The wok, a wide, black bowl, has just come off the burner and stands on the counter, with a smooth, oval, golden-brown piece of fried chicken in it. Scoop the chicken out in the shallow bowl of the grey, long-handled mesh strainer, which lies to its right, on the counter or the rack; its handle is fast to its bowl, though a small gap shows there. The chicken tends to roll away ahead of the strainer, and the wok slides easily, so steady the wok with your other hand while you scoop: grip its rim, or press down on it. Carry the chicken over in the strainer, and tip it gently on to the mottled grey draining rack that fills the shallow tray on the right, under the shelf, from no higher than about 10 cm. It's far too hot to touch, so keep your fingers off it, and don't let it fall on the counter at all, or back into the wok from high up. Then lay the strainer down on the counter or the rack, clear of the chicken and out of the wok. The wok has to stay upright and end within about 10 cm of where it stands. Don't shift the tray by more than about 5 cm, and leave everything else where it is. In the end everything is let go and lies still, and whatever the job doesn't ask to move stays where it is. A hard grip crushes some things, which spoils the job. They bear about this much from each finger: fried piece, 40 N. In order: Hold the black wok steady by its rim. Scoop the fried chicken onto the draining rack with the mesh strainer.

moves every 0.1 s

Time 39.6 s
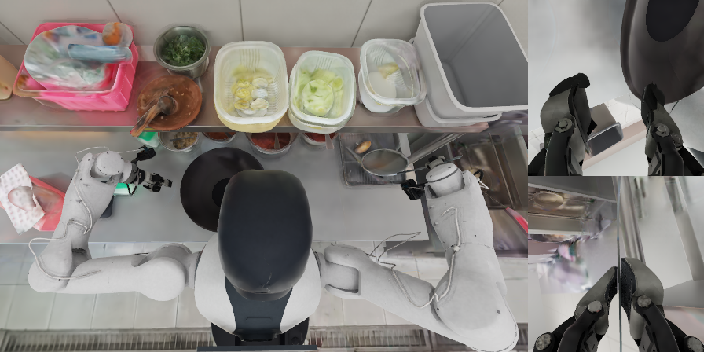C571 R652696327545573552441480578003e598624224 L402737316545589500589455502045e365677238

R499498502
hold
hold
R502501498
R502501498
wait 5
R507502488502500502498
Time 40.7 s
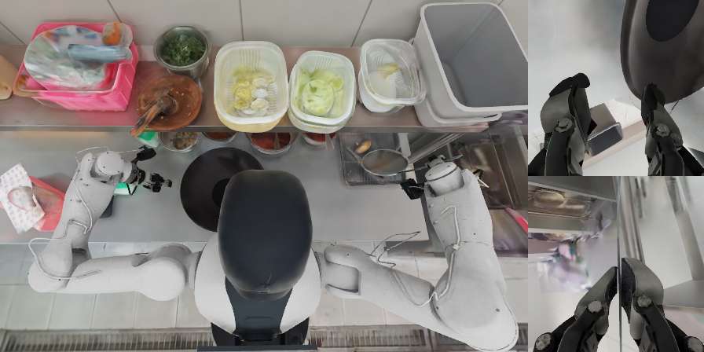C571 R653696327545573552440481578003e597624223 L402737316545589500589455502045e365677238

R515504475505499503498
R518505470507499504498
R512508468508499505498
R508510467508498505498
R506511468507498505498
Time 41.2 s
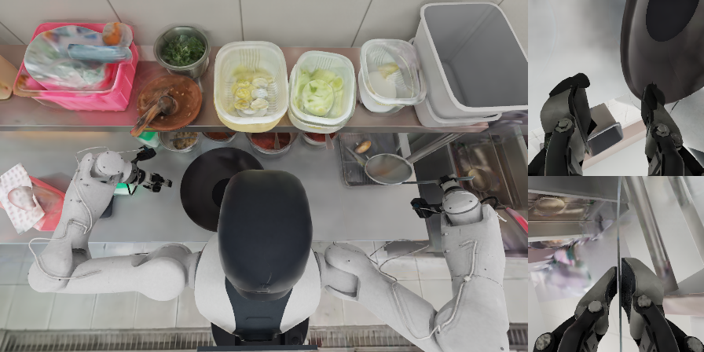C571 R660700312538569562439468573003e596629209 L402737316545589500589455502045e365677238

R505512468508498505498
R502513467508497505498
R501514467508497506498
R499515468508497506498
R497516468508497505498
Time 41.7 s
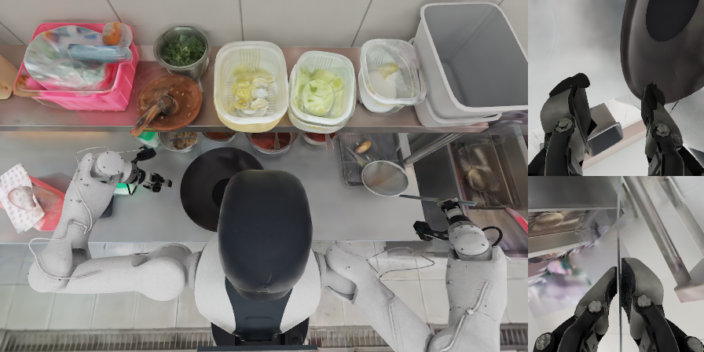C571 R661707295528563573438454563003e592636196 L402737316545589500589455502045e365677238

R497516468508497505498e491512482
R497511479505498504498e495507490
R498512478505498504498
R495513475507496505498
R496517469507497506498
